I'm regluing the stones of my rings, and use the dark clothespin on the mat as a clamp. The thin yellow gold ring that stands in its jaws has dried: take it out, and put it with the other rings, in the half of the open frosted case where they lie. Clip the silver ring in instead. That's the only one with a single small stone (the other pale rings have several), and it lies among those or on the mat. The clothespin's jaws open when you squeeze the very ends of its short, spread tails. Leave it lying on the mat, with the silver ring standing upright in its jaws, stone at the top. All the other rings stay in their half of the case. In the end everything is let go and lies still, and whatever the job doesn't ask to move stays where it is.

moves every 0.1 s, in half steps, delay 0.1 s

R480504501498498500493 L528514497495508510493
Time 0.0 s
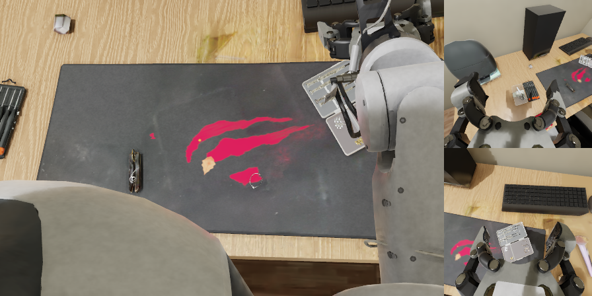C567 R517676366490560579599500512121e522671241 L344640349542528586590501456121e360660240

R460510502494494498493 L554528495491516523493
R462508502496494498495 L548522495493516518495e472478471
R464506504496494500492 L548522495491516519492e462470466
R456510504494494500493 L558536491487518527493
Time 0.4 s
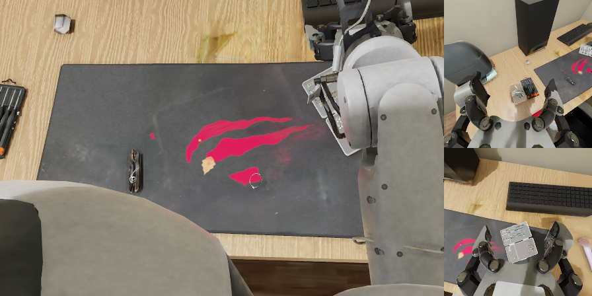C567 R511678366489563577599499515113e521672242 L352644348546537581585509448113e358658237

R464506504496496500500 L550524493493514518495
R462506502496494500492 L548522493491516519492e467474484
R456510502494494498493 L558530493489518525493e453464484
R462508504496494498495 L548524493491516519495
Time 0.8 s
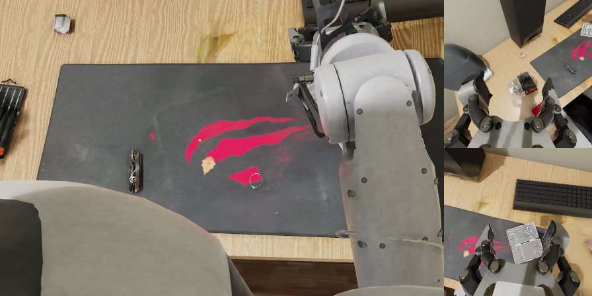C567 R504680366487566574598499519103e520672245 L363649347547549573577518439104e352654234

R460506504496494500492 L550526491491516517492
R456510502494494498493 L558532491489520525493
R464506504496494500500 L548520493493516518495e460468504
R462506504496494500492 L546520496495516518492e452460509
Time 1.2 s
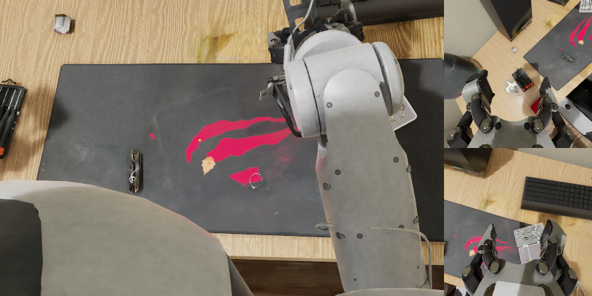C567 R496682367484569571597499523094e517672248 L373654346547561564566524429095e346650235

R452510503494494498493 L553534489489522527493
R462506502496494500495 L544522490493516516500
R462506504496494500492e499500516 L540520492495516516493
R454510504494494498493e497498522 L548530491493522522493e454458539
